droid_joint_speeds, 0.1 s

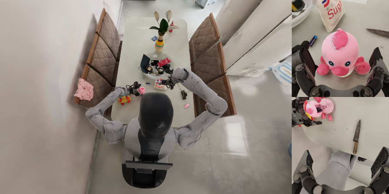R joints 48 -53 -37 -92 65 34 59, 437 -119 284, 3 39 -92, 0 -92 -39, 119. L joints 43 -40 -28 -88 43 -37 2, 453 86 115, 29 -90 -32, -95 -31 1, 105. Camera -35 37 1272, 34 1 -94, 6 -100 2

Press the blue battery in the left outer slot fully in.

[0.00, 0.00, 0.00, 0.00, 0.00, 0.00, 0.00, 0.00, 0.06, 0.51, -0.10, -0.30, -0.18, -0.16, 0.06, 0.02]
